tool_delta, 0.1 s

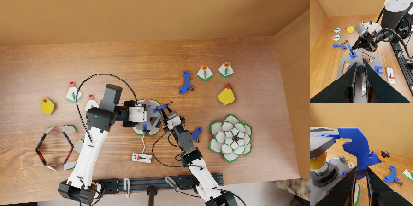R 58 952 88, -45 23 86, 88 -4 47, 19. L -29 864 57, 78 63 -2, -2 0 -100, 16. Camera 1115, 1 99 12, 100 -1 0

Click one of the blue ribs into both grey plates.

R506487507501500502481 L500500500500500500484
